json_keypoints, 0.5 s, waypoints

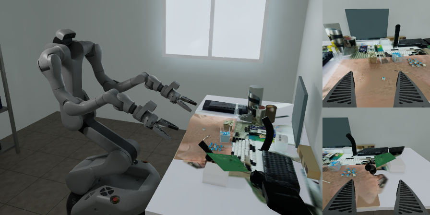R 517 -226 142, 90 0 -44, 0 -100 -1, 119. L 514 220 139, 90 -2 -43, -3 -100 -1, 119. Base. Camera 939 -1587 809, -32 88 -34, 94 34 0
{"right": {"points": [409.1, -227.0, 194.7, 517.2, -156.9, 143.3, 517.1, -295.9, 141.6]}, "left": {"points": [405.6, 222.8, 190.6, 511.9, 150.9, 138.1, 515.5, 290.0, 139.4]}, "base": [0.0, 0.0, 0.000]}

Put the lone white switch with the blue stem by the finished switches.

{"right": {"points": [409.0, -227.0, 194.5, 517.1, -157.0, 143.2, 517.0, -295.8, 141.5]}, "left": {"points": [405.4, 222.8, 190.4, 511.8, 150.9, 138.0, 515.4, 290.0, 139.3]}, "base": [21.9, -11.1, 0.000]}
